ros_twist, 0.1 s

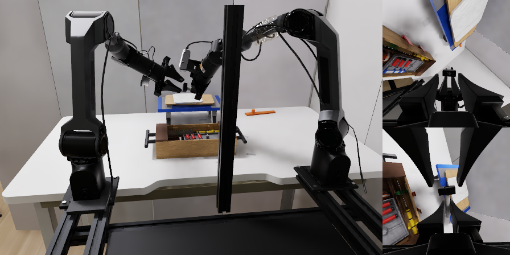R 387 3 184, 65 26 -71, 76 -24 61, 10. L 386 57 203, 15 -83 -53, 76 -25 60, 42. Camera -617 126 475, 91 -10 -40, -11 -99 0

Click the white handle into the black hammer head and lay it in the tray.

right_twist: {linear: {x: 0.000, y: 0.000, z: 0.000}, angular: {x: 0.00, y: 0.00, z: 0.00}}
right_gripper: {position: 0.000}
left_twist: {linear: {x: 0.006, y: -0.026, z: -0.016}, angular: {x: 0.00, y: 0.00, z: 0.00}}
left_gripper: {position: 0.043}
